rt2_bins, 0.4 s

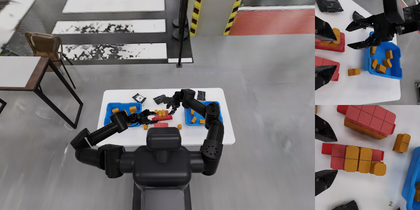R 538 -71 115, -4 35 -94, 96 26 6, 55. L 420 37 225, 34 -71 -62, -94 -26 -23, 46. Camera -197 2 1437, 52 2 -86, 0 -100 -2

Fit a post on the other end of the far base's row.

0 130 107 129 112 114 149 135 112 119 159 117 117 132 142
